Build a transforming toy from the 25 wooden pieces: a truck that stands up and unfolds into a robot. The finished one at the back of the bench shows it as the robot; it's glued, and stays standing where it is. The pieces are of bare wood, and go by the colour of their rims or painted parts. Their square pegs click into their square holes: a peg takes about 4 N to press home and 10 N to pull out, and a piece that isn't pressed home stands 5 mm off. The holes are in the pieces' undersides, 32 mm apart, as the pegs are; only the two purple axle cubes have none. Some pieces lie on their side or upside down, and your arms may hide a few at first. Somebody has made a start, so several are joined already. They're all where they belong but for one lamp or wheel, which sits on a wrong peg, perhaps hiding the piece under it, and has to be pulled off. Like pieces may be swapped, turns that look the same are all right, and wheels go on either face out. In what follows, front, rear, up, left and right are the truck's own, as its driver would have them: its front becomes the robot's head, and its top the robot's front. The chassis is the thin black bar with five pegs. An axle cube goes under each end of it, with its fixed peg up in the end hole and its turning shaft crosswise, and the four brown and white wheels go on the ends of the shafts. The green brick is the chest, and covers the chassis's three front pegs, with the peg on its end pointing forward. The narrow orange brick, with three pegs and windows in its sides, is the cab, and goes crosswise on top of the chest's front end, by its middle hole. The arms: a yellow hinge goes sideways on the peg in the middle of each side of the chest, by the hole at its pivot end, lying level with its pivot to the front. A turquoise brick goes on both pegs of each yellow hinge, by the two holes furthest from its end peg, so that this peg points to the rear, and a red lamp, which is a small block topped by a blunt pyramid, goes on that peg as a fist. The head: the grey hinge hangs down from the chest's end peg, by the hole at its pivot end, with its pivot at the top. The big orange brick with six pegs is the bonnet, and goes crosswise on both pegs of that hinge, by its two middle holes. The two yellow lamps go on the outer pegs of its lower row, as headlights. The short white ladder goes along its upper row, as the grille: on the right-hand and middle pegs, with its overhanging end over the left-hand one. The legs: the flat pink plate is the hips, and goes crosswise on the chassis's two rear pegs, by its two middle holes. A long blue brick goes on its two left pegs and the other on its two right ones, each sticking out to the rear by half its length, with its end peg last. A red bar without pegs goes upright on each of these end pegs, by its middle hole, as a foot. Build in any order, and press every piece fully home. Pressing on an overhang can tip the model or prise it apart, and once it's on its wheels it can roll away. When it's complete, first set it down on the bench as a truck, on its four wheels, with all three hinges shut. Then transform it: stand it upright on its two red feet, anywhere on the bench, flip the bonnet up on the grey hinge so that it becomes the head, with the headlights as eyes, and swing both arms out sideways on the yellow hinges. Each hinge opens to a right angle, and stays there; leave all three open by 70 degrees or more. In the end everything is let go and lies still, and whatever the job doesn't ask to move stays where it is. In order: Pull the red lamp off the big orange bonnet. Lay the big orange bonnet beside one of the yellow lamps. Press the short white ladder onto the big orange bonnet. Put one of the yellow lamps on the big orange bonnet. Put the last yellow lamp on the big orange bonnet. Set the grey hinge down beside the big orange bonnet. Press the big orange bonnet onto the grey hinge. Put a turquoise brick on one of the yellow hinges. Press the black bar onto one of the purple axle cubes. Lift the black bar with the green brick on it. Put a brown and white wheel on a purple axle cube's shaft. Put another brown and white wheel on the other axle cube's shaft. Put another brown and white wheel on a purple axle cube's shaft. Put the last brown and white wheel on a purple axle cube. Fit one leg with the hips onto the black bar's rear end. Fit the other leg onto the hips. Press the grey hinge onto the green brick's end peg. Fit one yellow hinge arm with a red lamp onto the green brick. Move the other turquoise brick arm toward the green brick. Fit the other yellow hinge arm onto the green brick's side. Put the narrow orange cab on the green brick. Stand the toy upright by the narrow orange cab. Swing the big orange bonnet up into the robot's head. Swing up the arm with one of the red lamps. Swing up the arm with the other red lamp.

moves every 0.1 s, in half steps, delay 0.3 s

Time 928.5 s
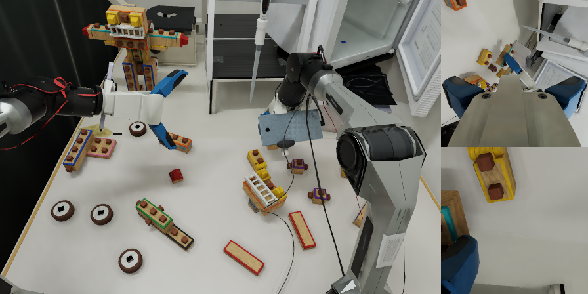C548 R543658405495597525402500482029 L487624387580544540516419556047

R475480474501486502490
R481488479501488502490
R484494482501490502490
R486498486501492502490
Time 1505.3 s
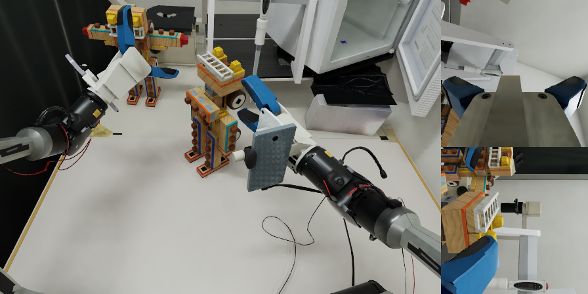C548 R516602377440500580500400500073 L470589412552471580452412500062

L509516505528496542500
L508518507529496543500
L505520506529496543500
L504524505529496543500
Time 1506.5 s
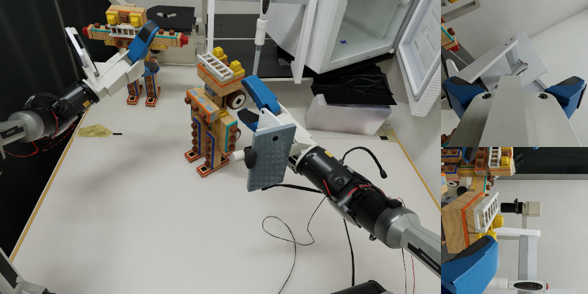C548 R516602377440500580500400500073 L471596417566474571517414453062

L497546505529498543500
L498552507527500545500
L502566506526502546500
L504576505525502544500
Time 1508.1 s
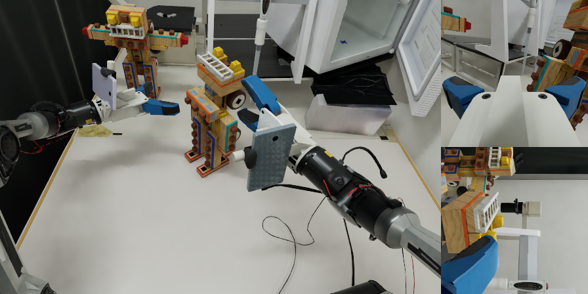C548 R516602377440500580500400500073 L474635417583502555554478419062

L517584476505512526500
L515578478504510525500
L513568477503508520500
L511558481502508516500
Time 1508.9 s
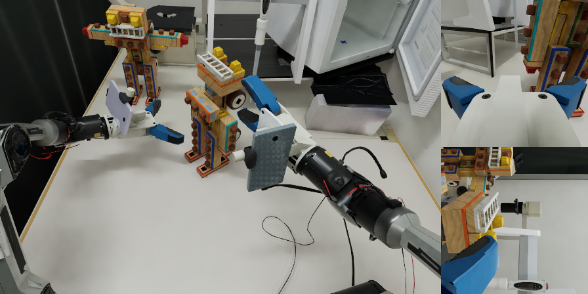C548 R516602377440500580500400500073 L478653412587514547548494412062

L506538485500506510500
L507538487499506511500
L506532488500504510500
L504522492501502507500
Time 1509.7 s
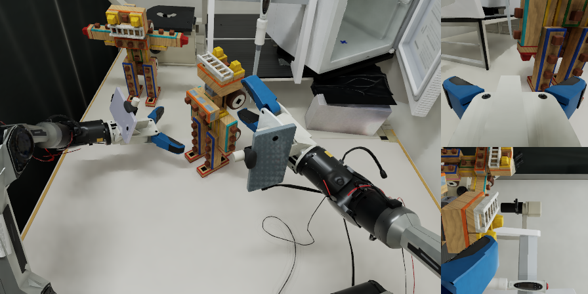C548 R516602377440500580500400500073 L479659409588518543544499410062

L502516493
L502510496
hold
hold
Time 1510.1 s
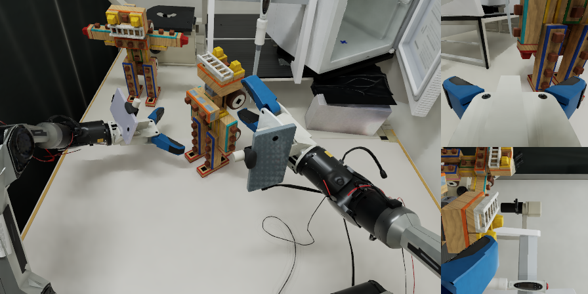C548 R516602377440500580500400500073 L479660409588519543544499410062

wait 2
R487500516503500500500
R475500533504502499500
R466498544
R467490546
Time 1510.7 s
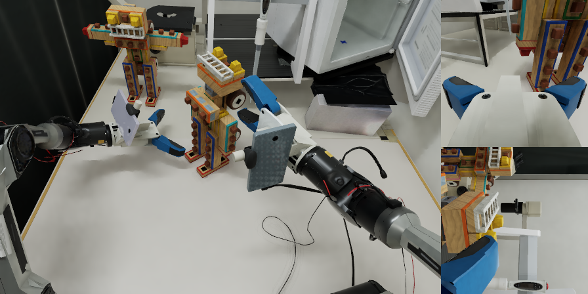C548 R516602377440500580500400500073 L479661409588520543544499410062

R474486538505502503500
R478486530
R480486526
R483486524
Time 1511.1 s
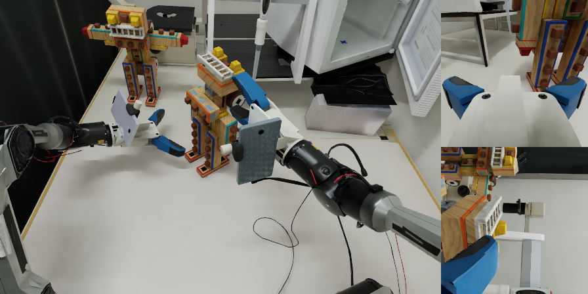C548 R511604383441501581499400501073 L479661409588520543544499410062

R485486520
R485486517
R484486518
R484486518
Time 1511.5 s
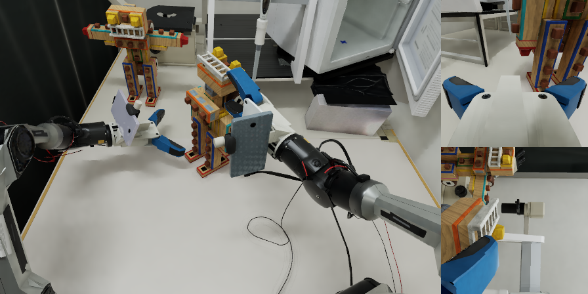C548 R509604387441501581499400500073 L479661409588520543544499410062

R485488517
R489488511
R493488508
R494488505
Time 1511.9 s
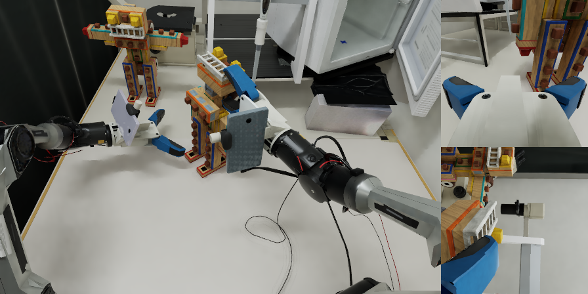C548 R507604389441501581499400500073 L479661409588520543544499410062

R494488505
R494488505
R495490504
R497494502
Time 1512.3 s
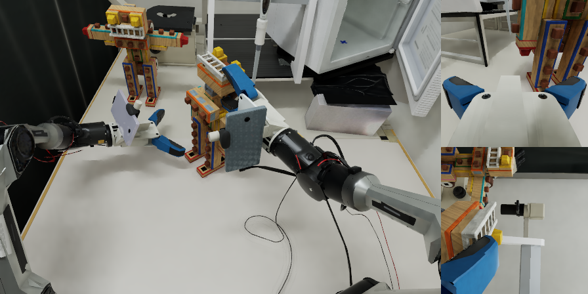C548 R507604390441501581499400500073 L479661409588520543544499410062

hold
hold
hold
hold
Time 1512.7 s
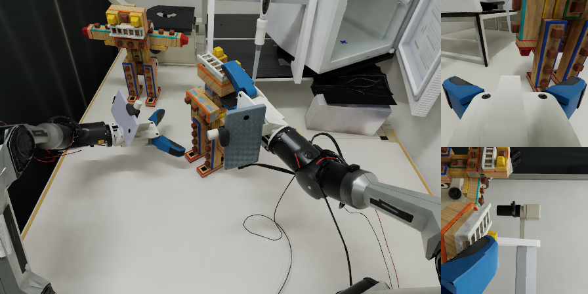C548 R506602390441499581500400499073 L479661409588520543544499410062

R500500500500500500460 L500500500500500500460
R500500500500500500460 L500500500500500500460
R500500500500500500460 L500500500500500500460
R502502499500500500460 L500500500500500500472
R502502499499500498460 L500500500500500500487
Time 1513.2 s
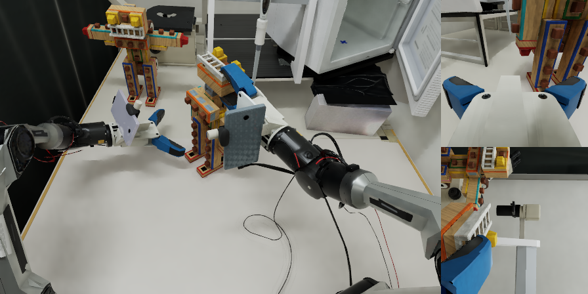C548 R506602390441499581500400499055 L479661409588520543544499410037

R502500499500500500460
hold
hold
hold
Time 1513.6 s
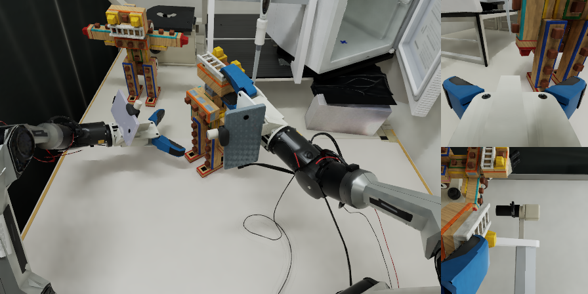C548 R506602390441499581500400498052 L479661409588520543544499410000

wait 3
R495500497509500488490
R492498493517500476490
R491500492524500466490
R488500491526502462490
R488500491528502461490
R487502490528502461490
R490502490529502462490
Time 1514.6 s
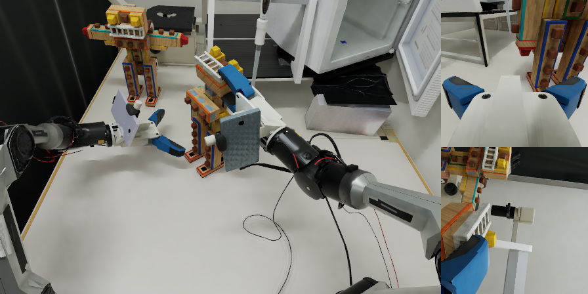C548 R505602390441499580489401490052 L479661409588520543544499410000

R490504490529502462490
R488504491529502462490
R488506491529502462490
R488506491529502462490
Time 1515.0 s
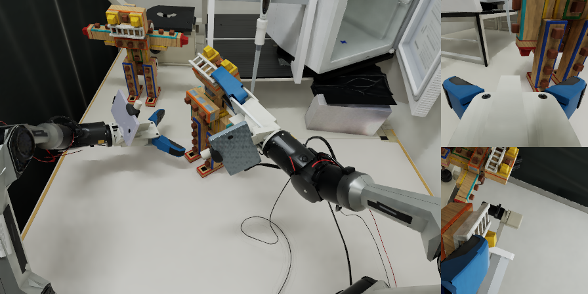C548 R503602388440499580468408475052 L479661409588520543544499410000

R488508491529502462490
R491508492529502462490
R491508492527502463490
R491510492527502463490
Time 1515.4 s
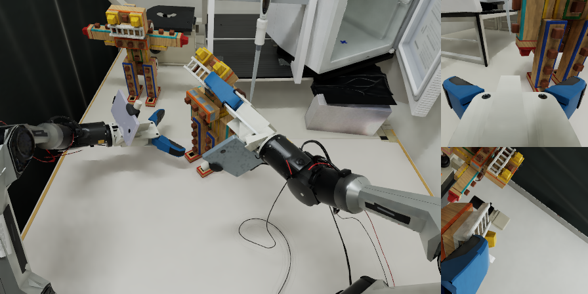C548 R501602387440499580450422462052 L479661409588520543544499410000

R491510492527502463490
R492512493529502462490
R492512493529502462490
R492514493529502462490
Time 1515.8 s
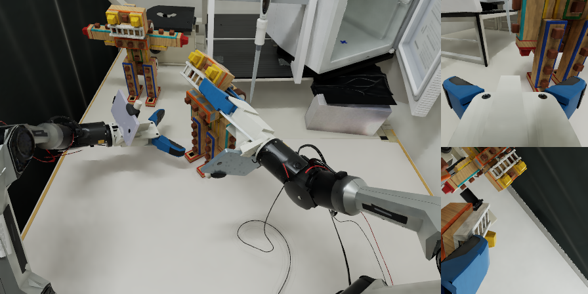C548 R499603385440500580436440452052 L479661409588520543544499410000

R493514495527502463490
R493514495527502463490
R495514497527502463490
R495516497527500463490
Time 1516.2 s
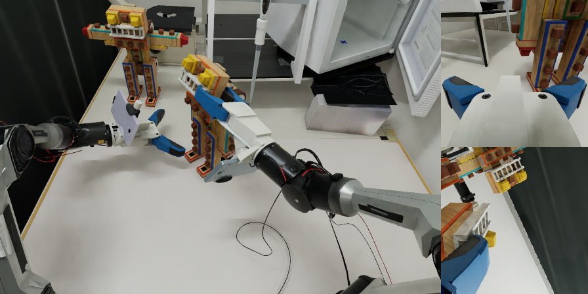C548 R498605384440500580425464444052 L479661409588520543544499410000

R495516497527500463490
R498510497519500475490
R498508497512500486490
R499504498505500496490
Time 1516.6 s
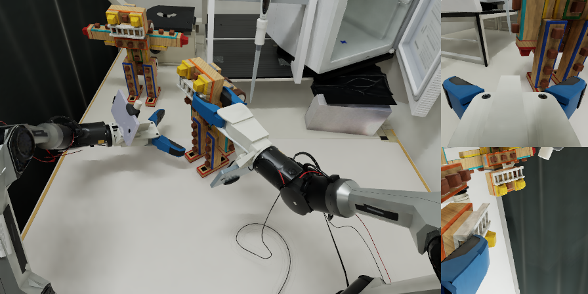C548 R497607384440500580420488441052 L479661409588520543544499410000

hold
hold
hold
hold
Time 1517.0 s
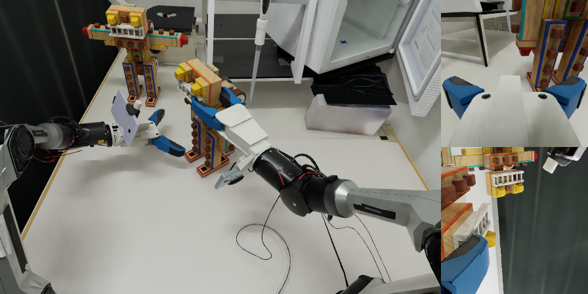C548 R497608383440500580420498440052 L479661409588520543544499410000

hold
hold
hold
R500502500500500500525
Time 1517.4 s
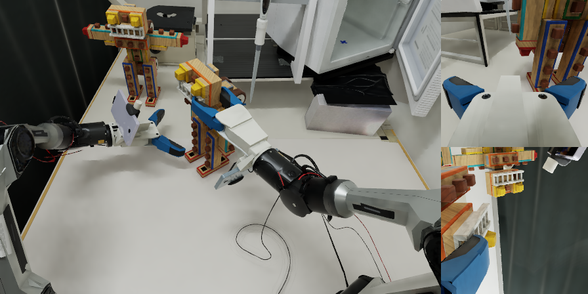C548 R497608383440500580420498440052 L479661409588520543544499410000

R500502500500500500525
R500502500499500498520
R500506500
R500506500
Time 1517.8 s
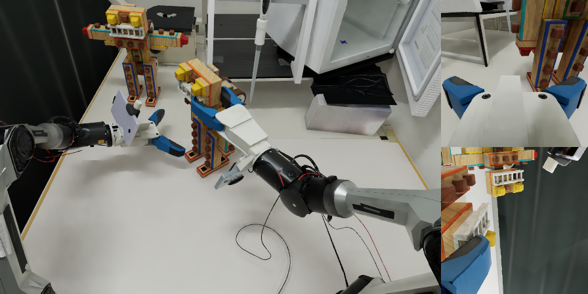C548 R497607383440499580420499440064 L479661409588520543544499410000

R500506500
R501506502
hold
hold
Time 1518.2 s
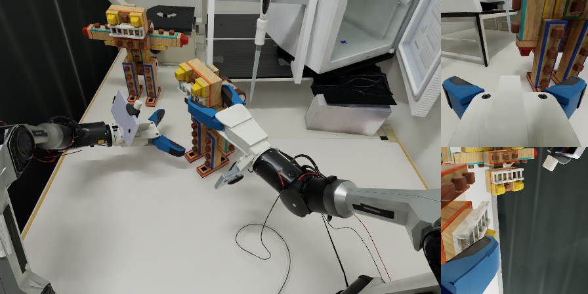C548 R497608383440499580420499440075 L479661409588520543544499410000

hold
R499496498
R512496480
R526496465
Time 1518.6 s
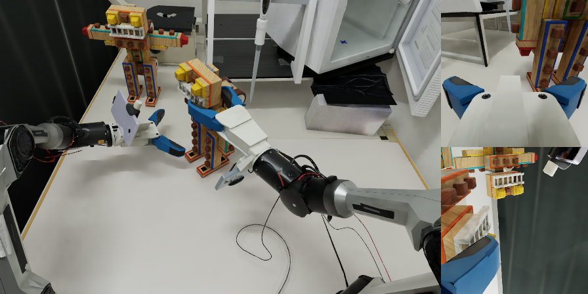C548 R497609383440501580420499440075 L479661409588520543544499410000

R549498456498502501500
R567502455495506504500
R561504467494506502500
R568504482492510503500
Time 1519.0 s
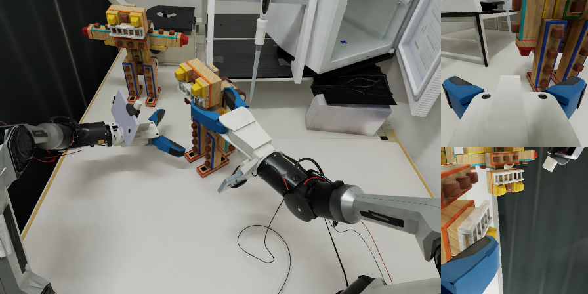C548 R499607380440500580420499440075 L479661409588520543544499410000

R576504493491516505500
R582506497489518506500
R587508500488520504500
R588510502488522504500
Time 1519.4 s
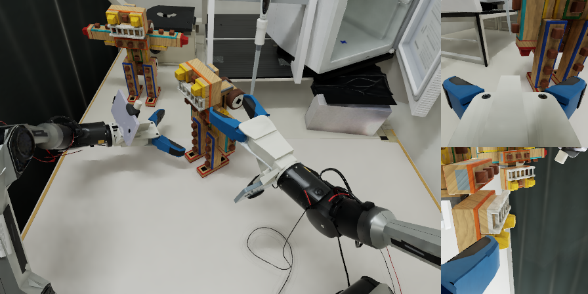C548 R510606375444500583417495444075 L479661409588520543544499410000

R585512502488522504500
R587512500488524504500
R588514499489526506500
R587514498491526505500
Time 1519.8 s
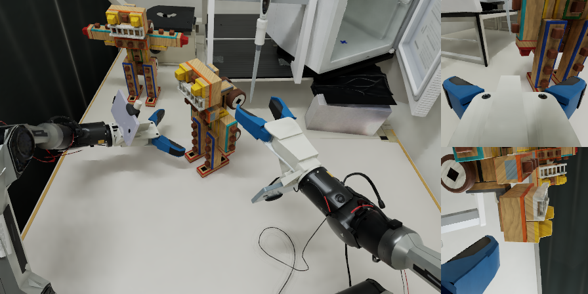C548 R525606375455503589411490455075 L479661409588520543544499410000

R586514493492528503500
R579514491492526503500
R569514491494522502500
R562512495494520505500
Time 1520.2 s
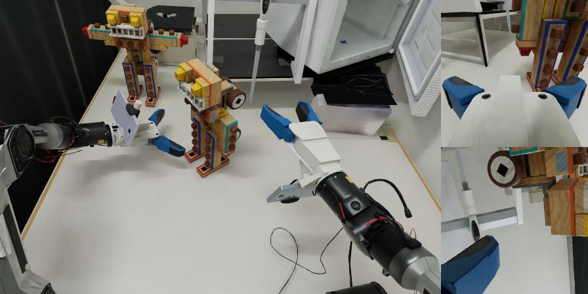C548 R539607375468506595406485469075 L479661409588520543544499410000

R549510494495516504500
R536510494496512501500
R532510495496510501500
R528512496496510501500
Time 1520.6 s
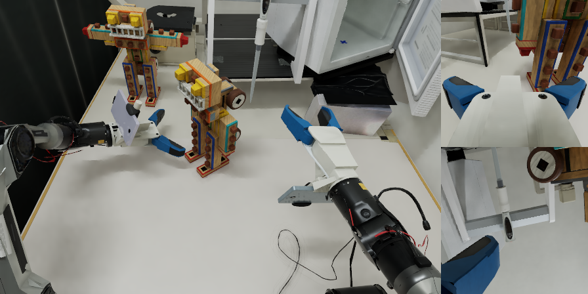C548 R550607374480508598403482482075 L479661409588520543544499410000

R525510496498508501500
R522508495497508500500
R522508495498508501500
R520506497498508501500
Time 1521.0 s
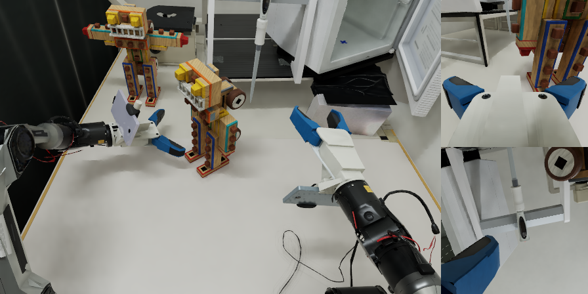C548 R555608373485509598403481487075 L479661409588520543544499410000

R516506498
R512506499
R507506499
R506506501
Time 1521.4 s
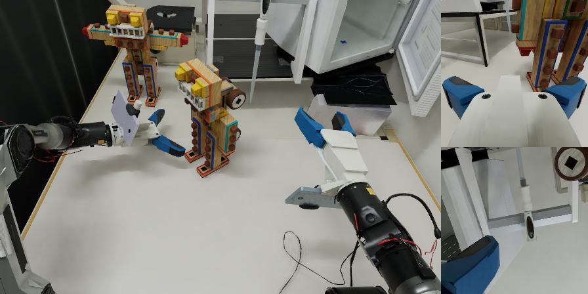C548 R557608372488509599402481490075 L479661409588520543544499410000

R504506499
R502506499
R502506499
hold
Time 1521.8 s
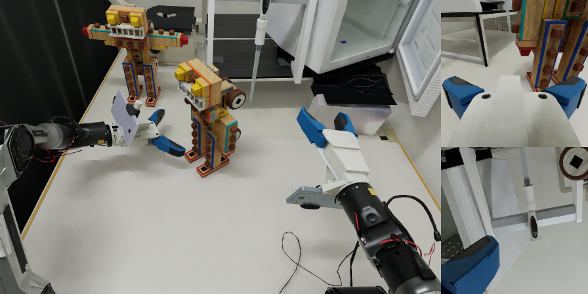C548 R558608372490509599402481492075 L479661409588520543544499410000

hold
hold
hold
L527504512501502502500
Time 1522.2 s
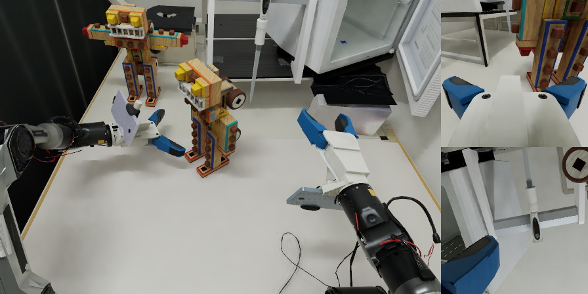C548 R559609372490510599402481493075 L479661409588520543544499410000

L554506524503504500500
L555508525
L553514525
L546516530
L539514523
L530512512
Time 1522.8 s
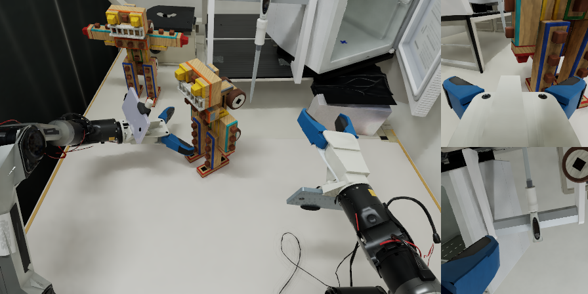C548 R559609372490510599402481493075 L487661411589520540541502409000

L518510504
L510508500
L506502498
L503496498
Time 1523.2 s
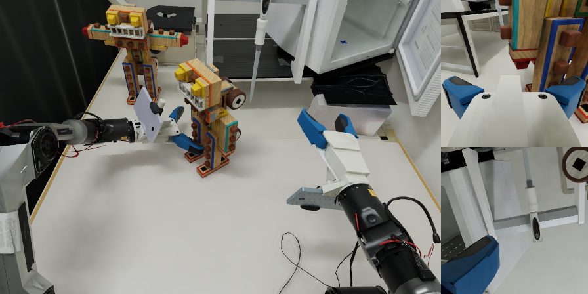C548 R559609372490510599402481493075 L493662413589520540541502409000

L503484498
L502476496
L500476497
L500476500
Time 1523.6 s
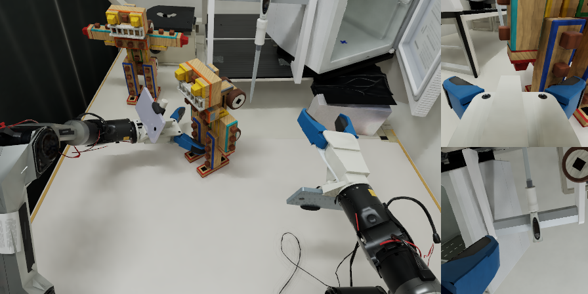C548 R559609372490510599402481493075 L494662413589520541542502409000

L497474505
L493474513
L487470523
L481466530
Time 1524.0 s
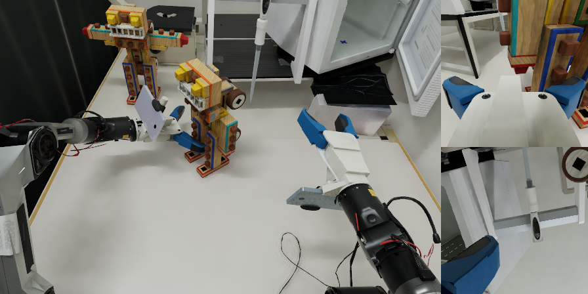C548 R559609372490510599402481493075 L494661413588522542542501409000

L476462537503494490500
L475458540503490488500
L475452540505486483500
L476448544505482483500
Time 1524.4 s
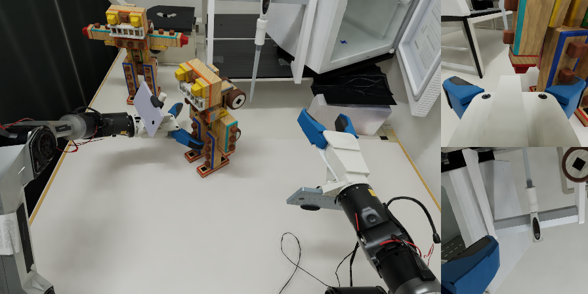C548 R559609372490510599402481493075 L492660415588523542542502409000

L474440548506480482500
L474436548506478482500
L473428547509478483500
L472420545509476483500
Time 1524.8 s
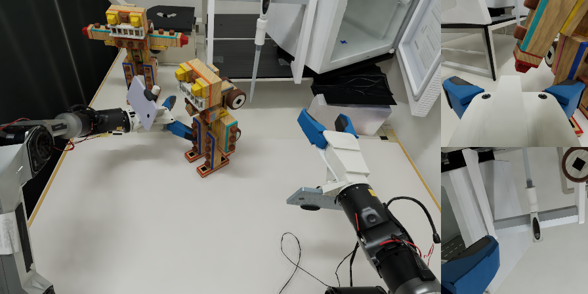C548 R559609372490510599402481493075 L487657421585519548549501413000

L474416541512476483500
L477414536510476484500
L482414529510478484500
L486416524509478485500
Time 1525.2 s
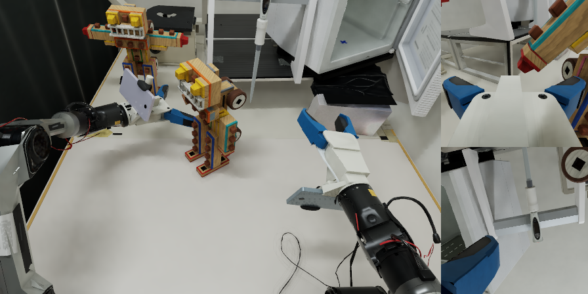C548 R559609372490510599402481493075 L483649429580512559560501420000

L491420517509482488500
L494422512507486489500
L498432507505492493500
L500442503502496496500
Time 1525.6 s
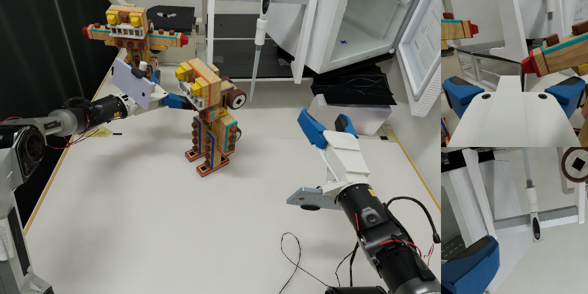C548 R559609372490510599402481493075 L480637434572504569569501428000

L500452500
L502454499
L502462499
L503468500
